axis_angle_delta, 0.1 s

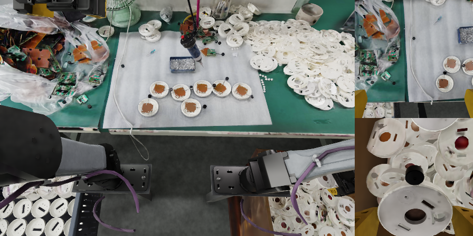R 34 -507 90, -1 7 -100, -98 -20 0, 65. L 279 228 523, 48 -2 -88, -2 -100 1, 93. Camera -85 9 768, 45 1 -89, 2 -100 0

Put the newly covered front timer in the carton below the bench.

right position: 0.3 -2.8 -2.9; rotation: -0.84 -0.15 -0.52 3.7; gripper: 5.1
left position: 0.0 0.0 0.0
